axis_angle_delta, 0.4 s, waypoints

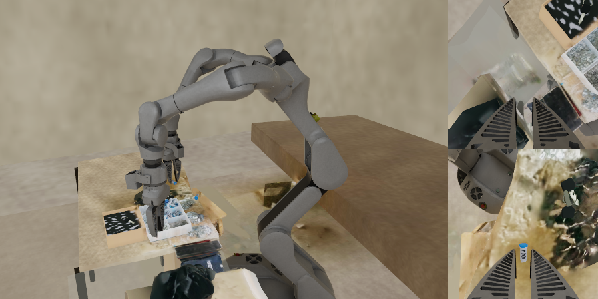R 482 -189 22, 0 0 -100, 81 59 0, 29. L 446 494 146, 0 0 -100, -31 -95 0, 32. Base. Camera 215 1646 855, 0 -94 -34, -100 0 0

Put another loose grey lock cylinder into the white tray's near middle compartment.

right position: 0.0 0.1 -0.2; rotation: -0.06 -0.97 -0.24 0.1; gripper: 2.3
left position: 0.0 0.0 0.0; rotation: -0.88 -0.21 0.42 0.1; gripper: 3.2
base: 0.0 0.0 0.0
